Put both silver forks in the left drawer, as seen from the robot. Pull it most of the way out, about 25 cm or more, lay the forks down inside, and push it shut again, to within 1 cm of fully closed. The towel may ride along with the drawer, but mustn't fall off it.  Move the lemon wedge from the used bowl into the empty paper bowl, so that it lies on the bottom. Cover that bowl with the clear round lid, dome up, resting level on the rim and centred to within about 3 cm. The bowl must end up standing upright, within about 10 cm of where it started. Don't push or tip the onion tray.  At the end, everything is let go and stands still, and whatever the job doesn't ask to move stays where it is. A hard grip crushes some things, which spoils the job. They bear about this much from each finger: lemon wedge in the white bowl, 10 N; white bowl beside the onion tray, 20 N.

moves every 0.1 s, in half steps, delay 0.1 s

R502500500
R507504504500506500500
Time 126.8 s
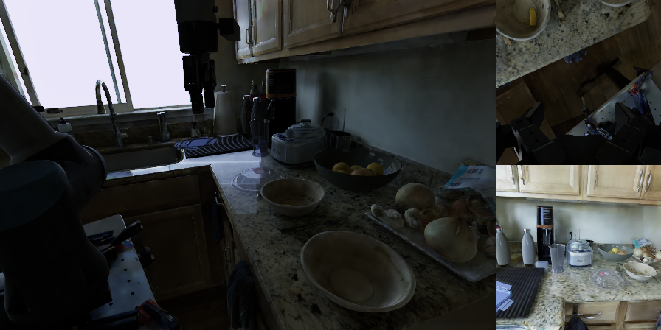C522 R476517382498600499490499400085

R517508508500512500500
R526514512500520502500
R535518516500524502500
R543524520500530502500
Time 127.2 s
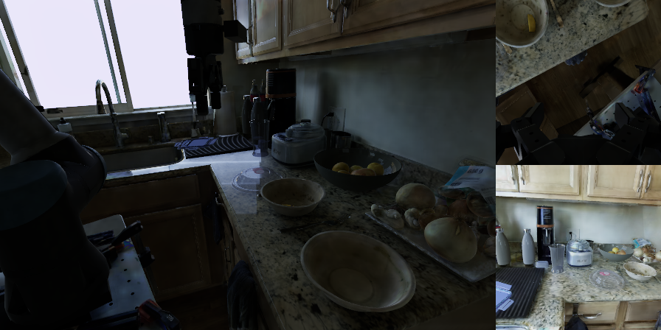C522 R481519384497600499480498402085

R549530526500536500500
R553536529500540502500
R558542532500544502500
R560548534499546504500
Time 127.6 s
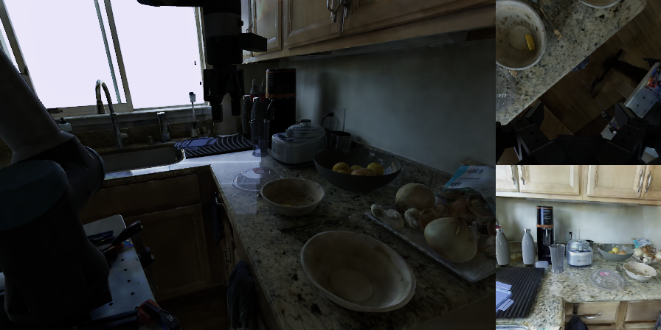C522 R491525389496600500457498410085

R563554537500550502500
R563560539499552504500
R562564541499554504500
R560570543499556504500
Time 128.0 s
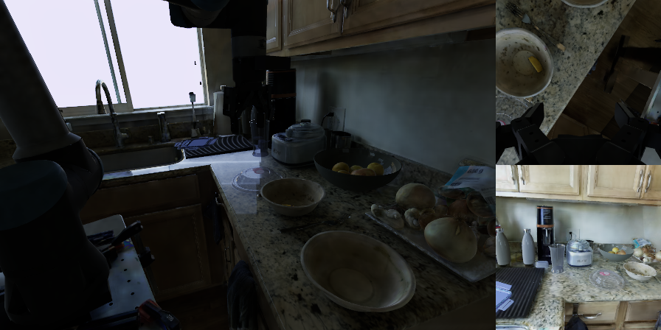C522 R503535396495600501430497429085

R558576544499556504500
R556580544497556503500
R552582543497554503500
R546584541497552503500
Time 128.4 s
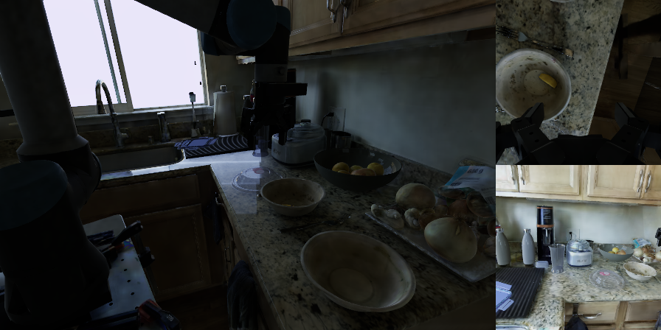C522 R513549403493600501409495458085

R542586539497550503500
R537584537497550505500
R531582536497548505500
R525578533497544503500
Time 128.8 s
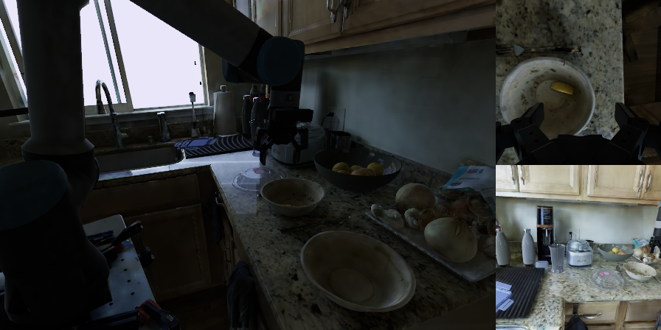C522 R521564410492600502401492489085

R520574529497538503500
R517566524497534503500
R512558521497528503500
R509546516498522501500
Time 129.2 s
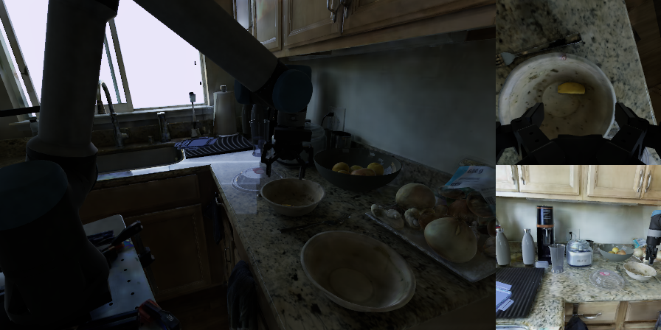C522 R525576415491600502401490512085

R505536513498516501500
R502522509500510502500
R499512504
R498504501
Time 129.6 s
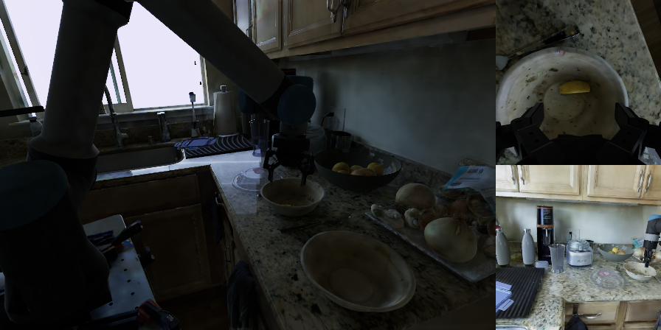C522 R526580417490600503402490519085

R498504500
R498504500
R498504500
hold
hold
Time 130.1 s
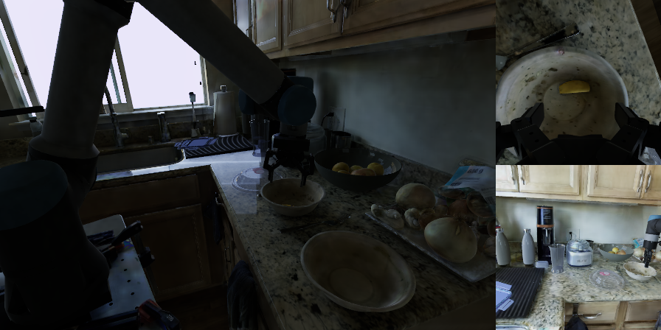C522 R526581417490599503402490519085

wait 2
R498512500500500500481
R499524498500498500481
R500534498500498500483
R500534498500496500500
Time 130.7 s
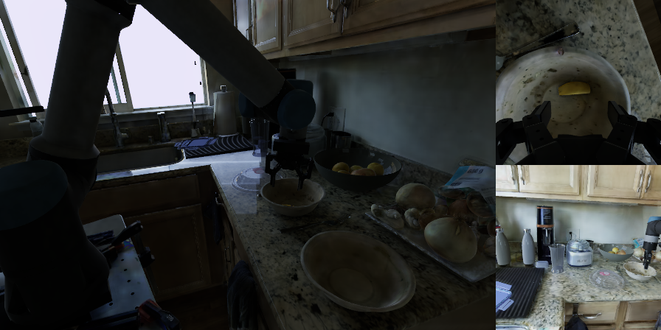C522 R526584417490599503402490519066

R500532498
R500530498500496500500
R500526498
R500518498
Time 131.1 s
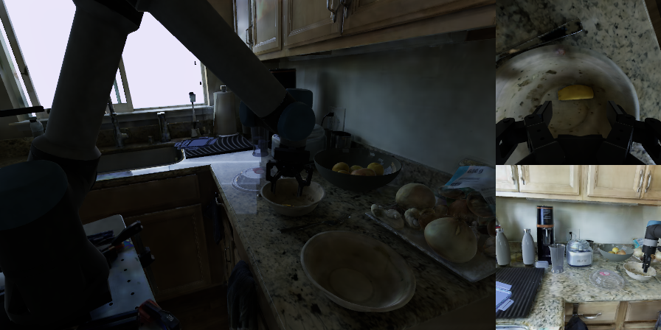C522 R526590417490599503402490517066

R500516498
R500516498500498500500
R500520498
R500518498500496500500
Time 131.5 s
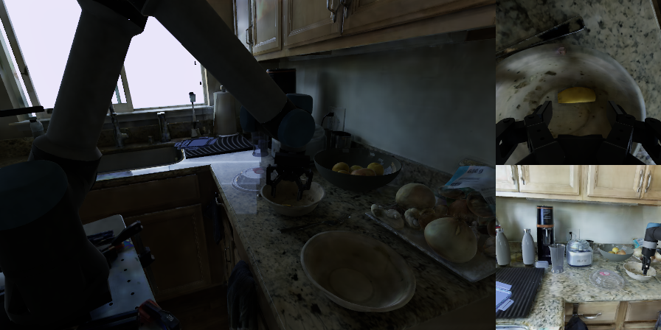C522 R526593417490599503402490516066

R500516498
R500514498
R500512498
R500512498
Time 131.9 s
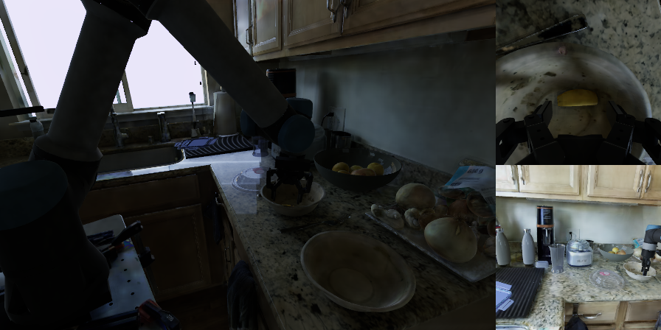C522 R526595417490599502402490515066

R501510496
R501510496498498500500
R500510498
R500508498
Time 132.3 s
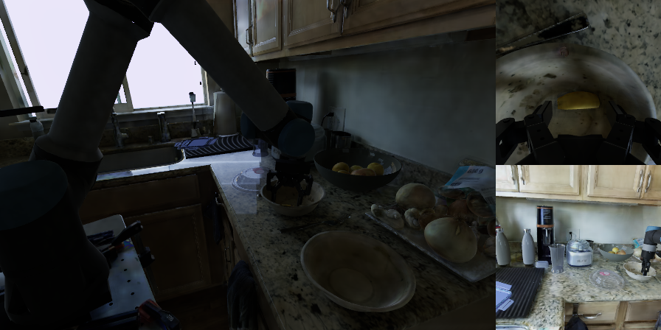C522 R526597416490599502402490514066

R500506500
R500506498
R500506500
R500506498
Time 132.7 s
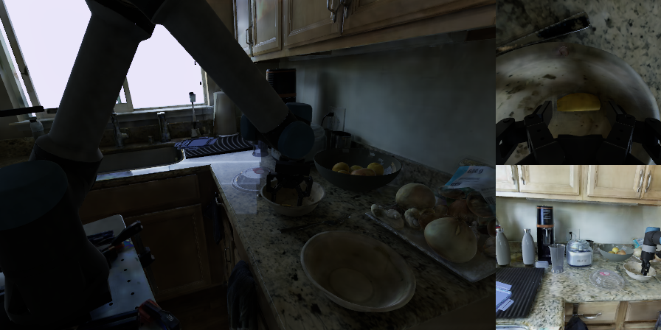C522 R526598416490599502402490514066

R500506500
R500506498500498500500
R500506500
R502506499
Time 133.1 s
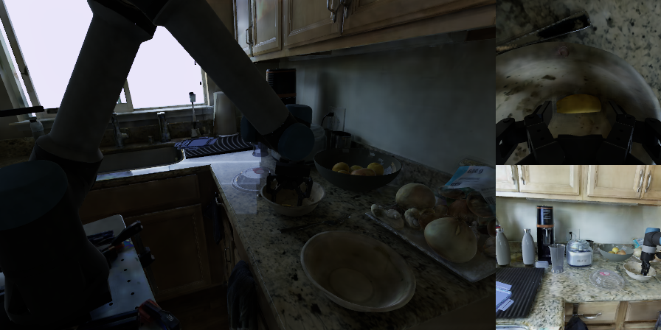C522 R526599416490599501401490513066

R502506500
R502506499
R502504500
hold
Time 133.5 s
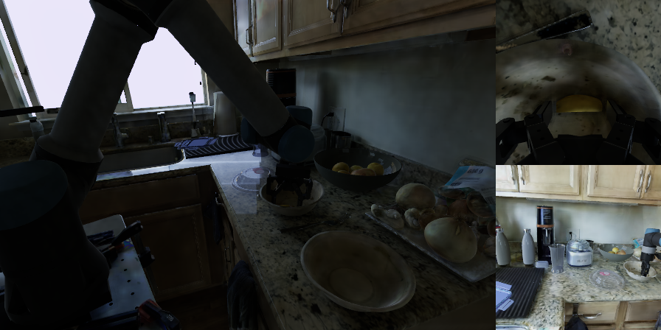C522 R526600416490599501401490513066

hold
hold
hold
R500500500500498500486
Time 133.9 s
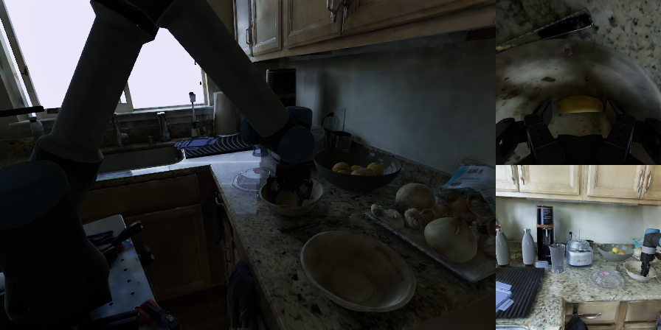C522 R526600416490599501401490513066

R500500500500498500486
R500500500500500500488
hold
hold
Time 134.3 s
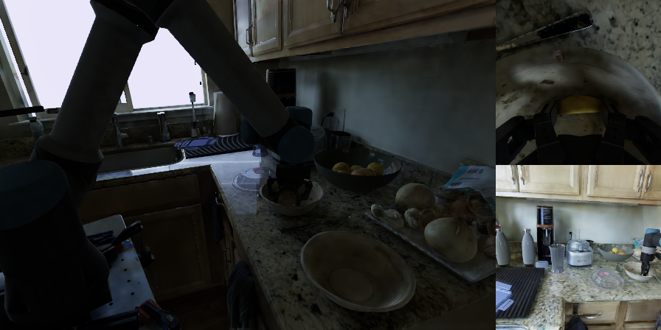C522 R526600416490599501401490513052

hold
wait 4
R505460487
R508422473
R517394455
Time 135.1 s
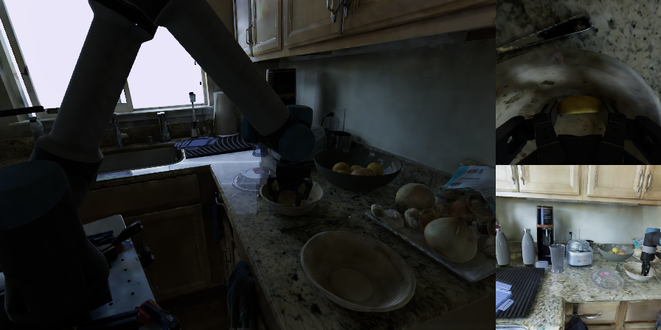C522 R526594414489599501401489513052

R521398443
R525400436
R523400436
R523398436
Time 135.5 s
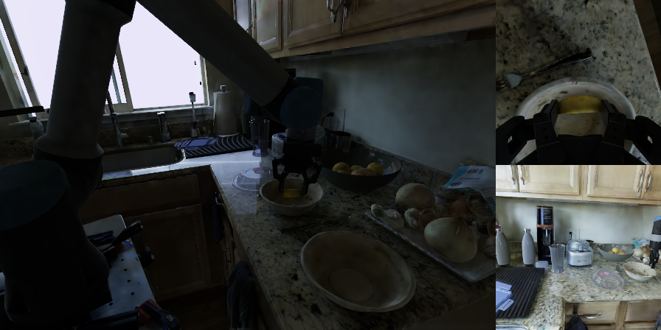C522 R530577403489599501401489513052

R523398436
R523398436
R523398436
R516432458
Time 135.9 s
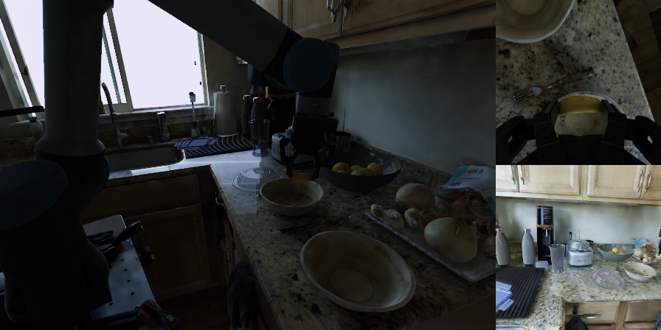C522 R534559392489599501401489513052

R508468481
R500494498
R500496498
hold
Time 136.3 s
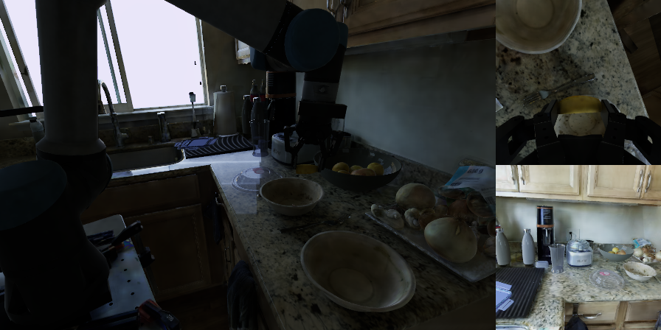C522 R535555390490599501401490513052

hold
hold
R512518482
R544570436
R572638373
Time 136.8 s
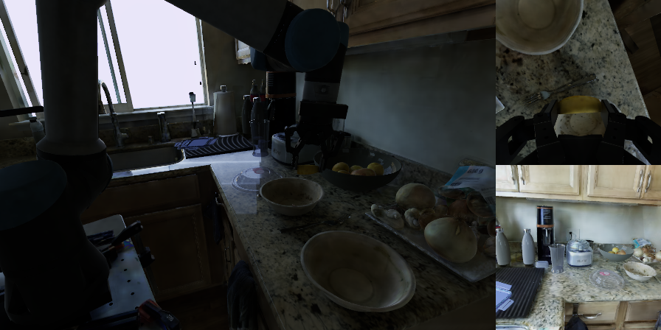C522 R538559386490600502401490513052

R578688323
R557700306
R528678324
R506622378
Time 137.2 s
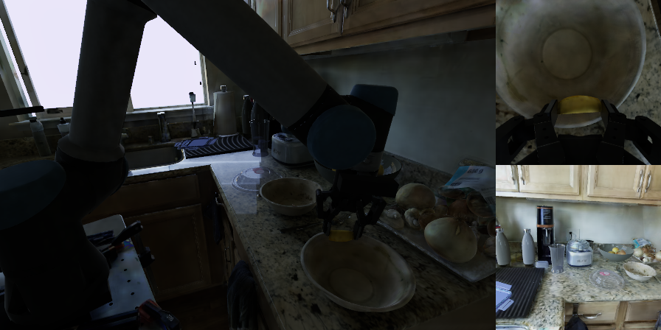C522 R550592353491600501401490513052

R497560444
R497518487
R498506501
R498506501
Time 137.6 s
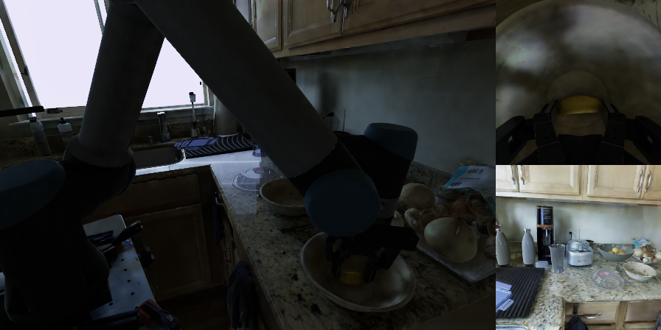C522 R550599346490600501401490513052

R498506501
R498506501
R498504501
hold
hold
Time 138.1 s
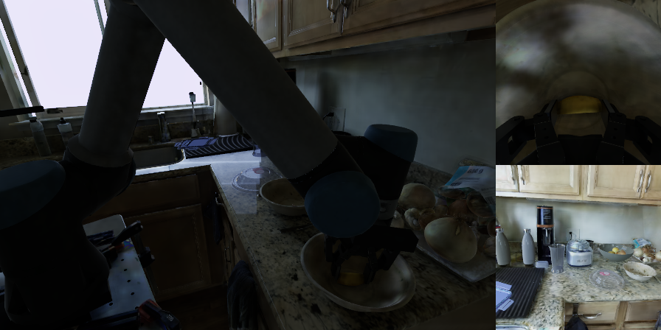C522 R549600346490599501401490513052

hold
R500500502500500500514
R500500500500500500514
R500500500500500500512
hold
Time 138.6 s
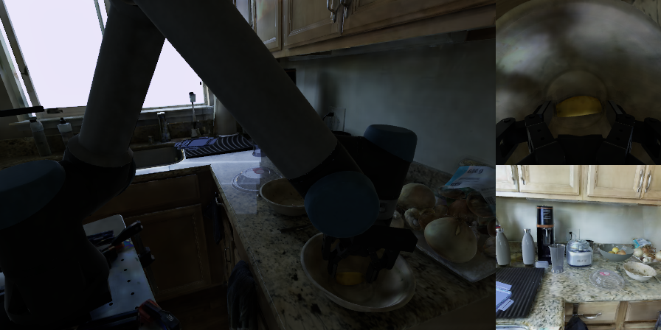C522 R549600346490599501401490513066

hold
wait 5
R493460511497496495500
R485420519494492490500
R473394537488486481500
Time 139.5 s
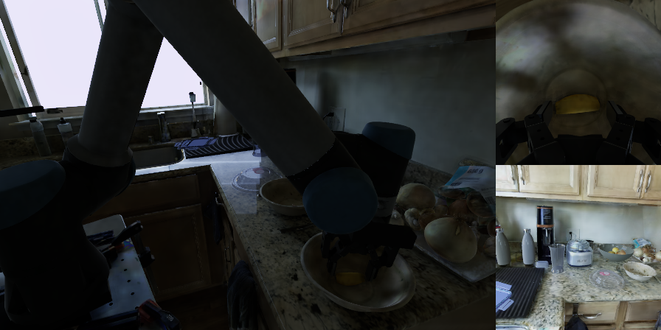C522 R548594348492600500401492511066

R469398546483482476500
R465400555480480471500
R465398553480480471500
R463398553482482471500
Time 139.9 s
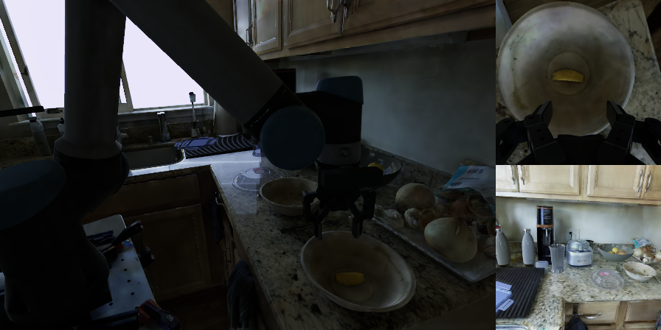C522 R542576357509599488400509500066

R463398553482482473500
R463398555482480473500
R465398555480480471500
R478432534488488481500
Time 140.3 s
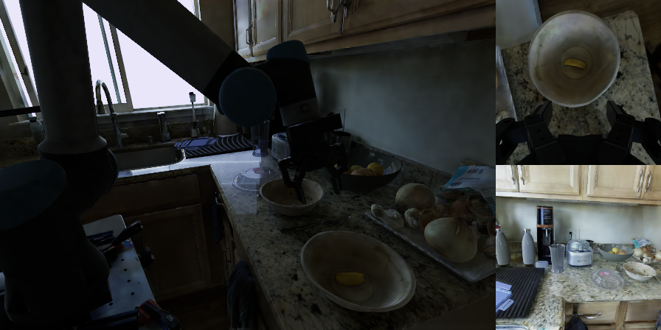C522 R535558366528594479404525485066

R491470514496496491500
hold
hold
R500496500
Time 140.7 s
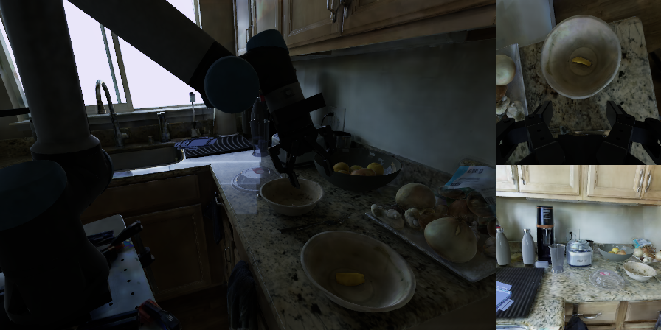C522 R534555368532592478406528483066

R500496500
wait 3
R501500506
R502506527499498498500
R501516558495496495500
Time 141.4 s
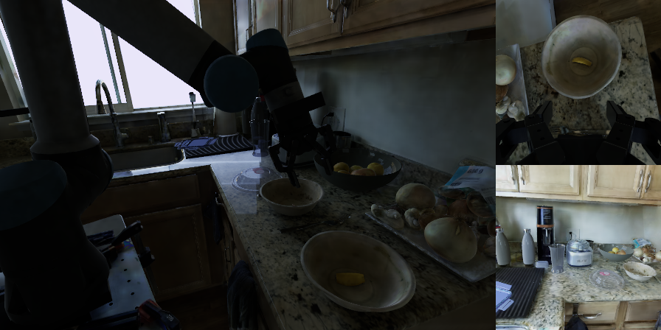C522 R534554370532592478406529483066

R497528592494494490500
R492536623494494488500
R479544651495492485500
R463552676496492481500
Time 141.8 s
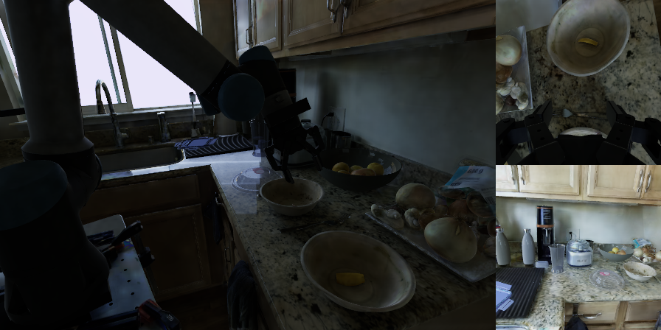C522 R532560390540589476409535478066

R441558694498490475500
R417564707500488471500
R388568710505486470500
R359572710509486469500
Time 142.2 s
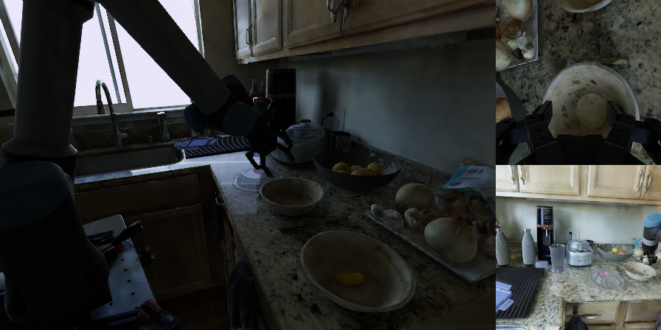C522 R518571427556580480418550472066

R333574699514484468500
R308576681518482467500
R291574657524482469500
R281572630527482473500
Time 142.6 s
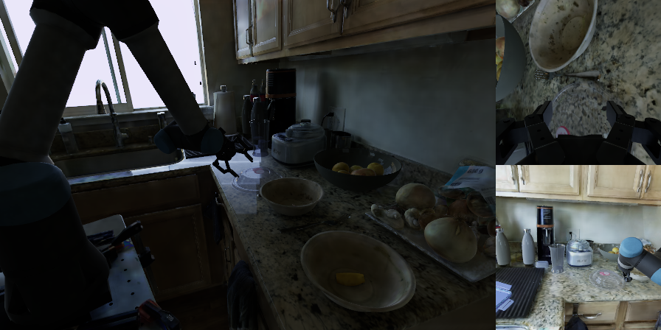C522 R484584461573568495433569471066

R279568603528482476500
R285564576527482480500
R301556551527482482500
R327548530525484487500
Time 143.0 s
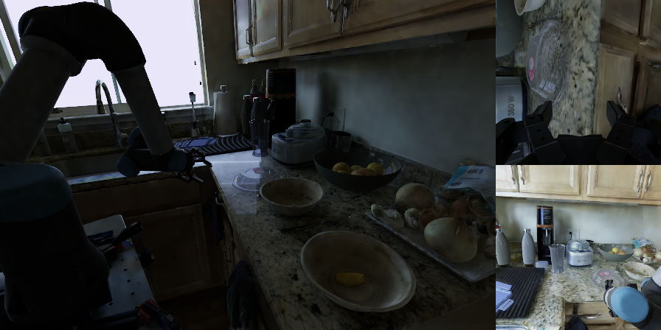C522 R445595476581557515447582478066

R357540514521486490500
R394532504516490493500
R436520502509494496500
R473510500
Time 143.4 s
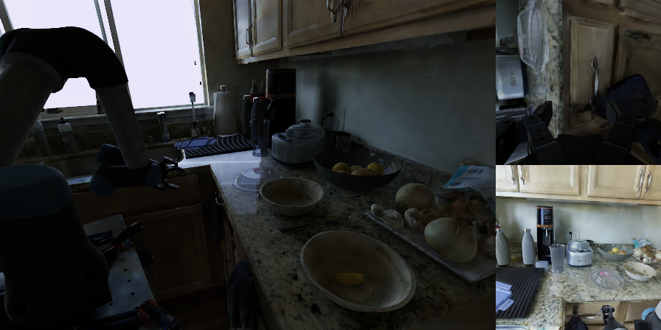C522 R423601478582550527453586483066

R494504501
R498504500
R498504500
R498504500
hold
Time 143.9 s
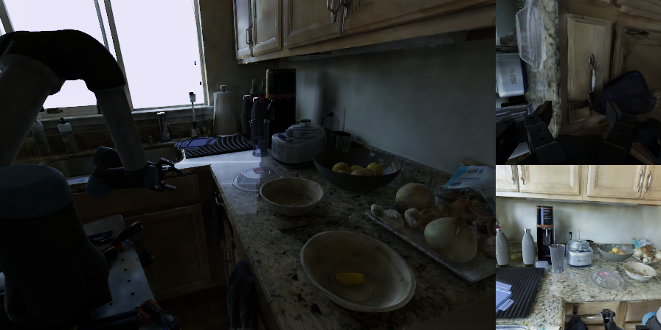C522 R423601478582550527453587484066

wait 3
R514518509
R552558531
R601608550
R634640550
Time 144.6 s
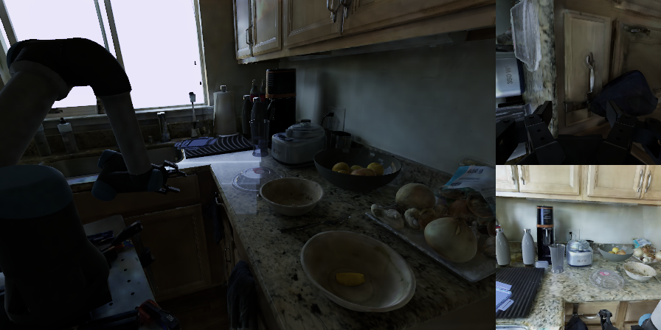C522 R431610483582550527453587484066

R634638531
R598600512
R547548503
R512512501
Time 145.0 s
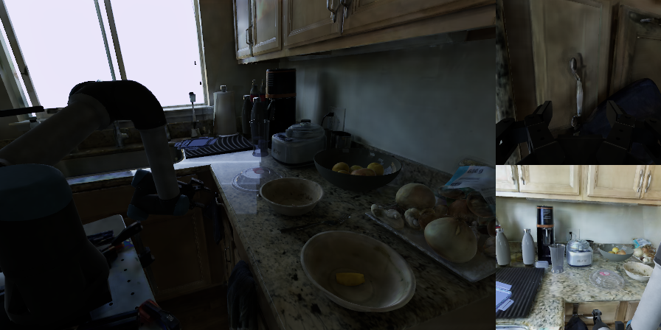C522 R449630487582550527453587484066

hold
hold
hold
R509504504500500500462
R515508508500500500462
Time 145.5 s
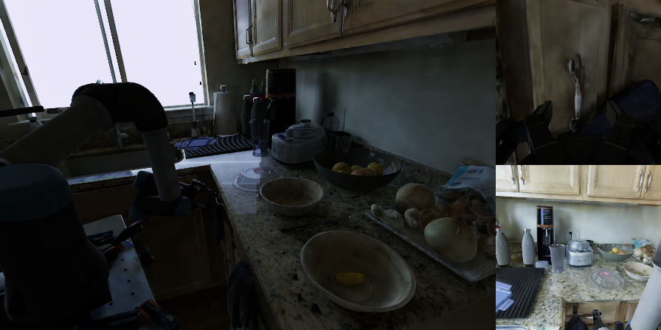C522 R449630487582550527453587484063

R519512508500500500465
R517512508500500500479
R515510508500500500493
R515510508
